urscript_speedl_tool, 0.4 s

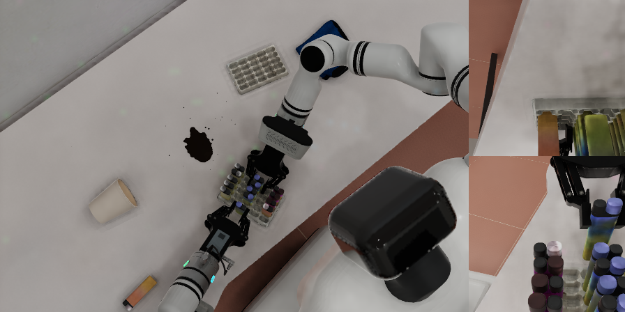R 51 1182 251, -33 76 -55, -86 0 51, 26. L 9 1124 182, 43 53 74, -86 -2 51, 22. Camera 1203, 0 97 26, 100 0 0

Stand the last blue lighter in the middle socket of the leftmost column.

speedl(in_tool([0.000, 0.000, 0.000, 0.00, 0.00, 0.00]), a=5) # right
rq_move(146) # right
speedl(in_tool([0.000, -0.001, 0.006, 0.02, -0.01, 0.00]), a=5) # left
rq_move(255) # left
